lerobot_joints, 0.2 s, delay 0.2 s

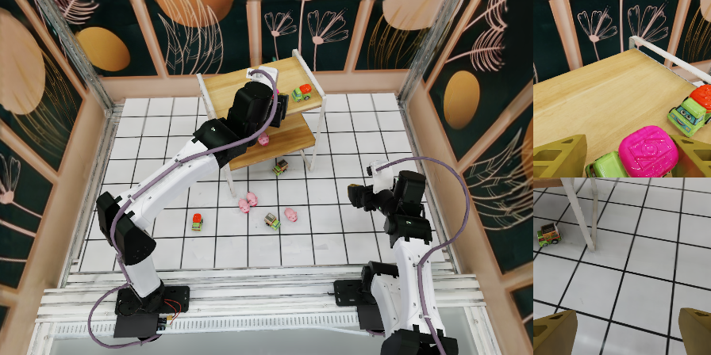R joints -11 39 32 -29 -22 -16, 257 -296 175, 80 21 -57, 25 -97 0, 65. L joints -48 102 107 -25 -28 -11, 406 -34 380, 90 -31 -31, -31 -95 2, 51. Camera -178 -9 967, 51 -2 -86, -3 -100 0
{"right_j1.pos": -10.7, "right_j2.pos": 39.3, "right_j3.pos": 31.6, "right_j4.pos": -29.4, "right_j5.pos": -22.2, "right_j6.pos": -16.0, "right_grip.pos": 70, "left_j1.pos": -47.9, "left_j2.pos": 102.4, "left_j3.pos": 106.5, "left_j4.pos": -25.0, "left_j5.pos": -27.9, "left_j6.pos": -11.5, "left_grip.pos": 54}

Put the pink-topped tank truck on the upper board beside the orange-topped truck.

{"right_j1.pos": -10.7, "right_j2.pos": 39.3, "right_j3.pos": 31.6, "right_j4.pos": -29.4, "right_j5.pos": -22.2, "right_j6.pos": -16.0, "right_grip.pos": 70, "left_j1.pos": -46.2, "left_j2.pos": 108.5, "left_j3.pos": 109.1, "left_j4.pos": -22.5, "left_j5.pos": -26.3, "left_j6.pos": -10.6, "left_grip.pos": 48}
